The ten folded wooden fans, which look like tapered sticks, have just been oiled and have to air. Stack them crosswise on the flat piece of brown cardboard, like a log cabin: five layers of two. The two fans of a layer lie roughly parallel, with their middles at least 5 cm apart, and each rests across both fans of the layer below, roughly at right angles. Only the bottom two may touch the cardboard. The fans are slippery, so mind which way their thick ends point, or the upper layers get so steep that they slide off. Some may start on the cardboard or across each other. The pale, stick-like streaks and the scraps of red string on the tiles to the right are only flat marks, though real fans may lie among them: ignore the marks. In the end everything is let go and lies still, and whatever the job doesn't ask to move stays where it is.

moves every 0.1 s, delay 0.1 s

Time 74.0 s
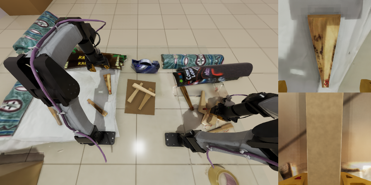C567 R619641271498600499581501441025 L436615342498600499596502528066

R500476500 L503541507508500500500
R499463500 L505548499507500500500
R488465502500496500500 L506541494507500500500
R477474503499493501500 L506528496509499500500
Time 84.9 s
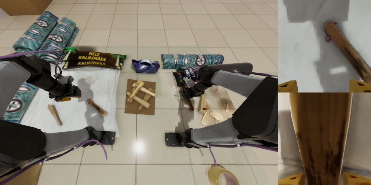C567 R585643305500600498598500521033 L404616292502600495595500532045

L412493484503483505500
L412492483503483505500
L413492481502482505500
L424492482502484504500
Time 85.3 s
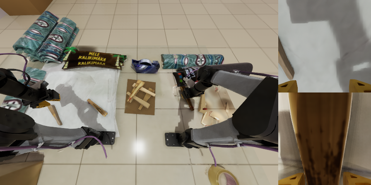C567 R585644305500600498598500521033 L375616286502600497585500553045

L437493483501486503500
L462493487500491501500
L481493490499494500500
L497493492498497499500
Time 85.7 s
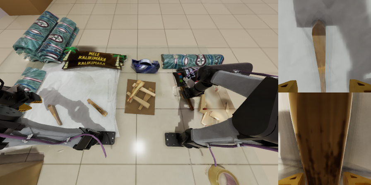C567 R585644305500600498598500521033 L353616283498600500576502565045

L502492493498498498500
L502493493498498499500
L501493493
L502493493
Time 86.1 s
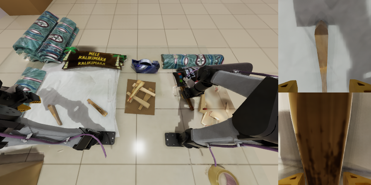C567 R585644305500600498598500521033 L353616283498600500576501565045

L502493493
L501494494
L500495495
L500496497
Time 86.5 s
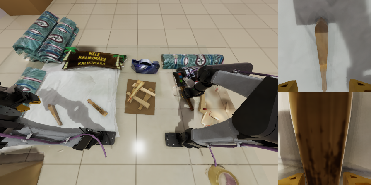C567 R585644305500600498598500521033 L354615282499600499575501566045

L500497498
L500498499
hold
hold
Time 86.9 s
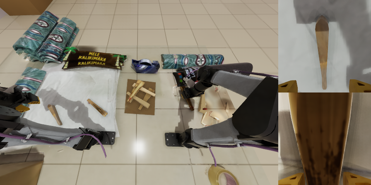C567 R585644305500600498598500521033 L354615282500600499575501566045

R500500500500500501495 L493511502502500504500
R500500500500500501495 L487523504504500507500
R500500500500500500490 L493540498504499507500
R500499500500500500490 L498548493504499508500
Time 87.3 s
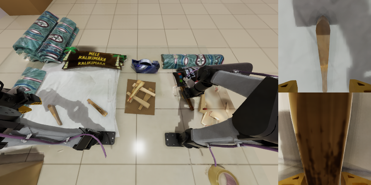C567 R585644305500600498598500521025 L354622280501600498574501567045

R500499500500500500490 L502544491503500507500
R500499500500500500495 L501537492504500508500
R500494500500500500495 L495528497504501508500
R500489500500500500495 L495523500503502507500
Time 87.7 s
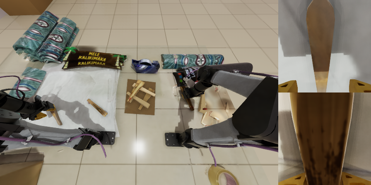C567 R585644305500600498598500521025 L360635275503600497573500569045

R500470500500500500505 L492517503503502507500
R499452500 L493516504503503505500
R490438503502503499500 L496515503502503504495
R480433503503507499500 L498515502501503502495
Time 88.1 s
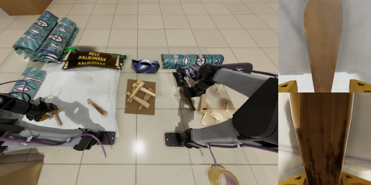C567 R584638304499600495598502521025 L360640275501600498572501569044

R454449497502515499500 L500514501501502501490
R434467493500522500500 L499511501501502501490
R419482490499529500500 L499511501501503501490
R416488492499535500500 L499510501501503501492
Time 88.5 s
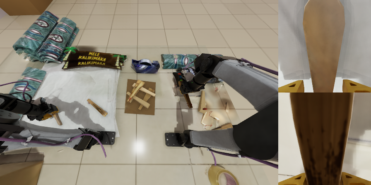C567 R565625305500600496599500512025 L360641275500600498572501569029

R415490493501540500500 L499510501501502501495
R415490495502543500500 L500510501
R414490500502544501500 L500509501
R413493503502544501500 L499506501
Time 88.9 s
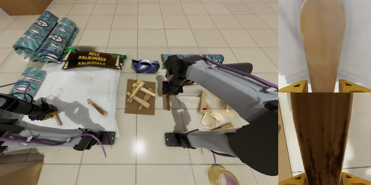C567 R540624301502600495599498489025 L360642275499600499573501568025

R425500504501540502500 L499504502
R436505504501535503500 L500502501
R459509505502527503500
R474511508503520503500
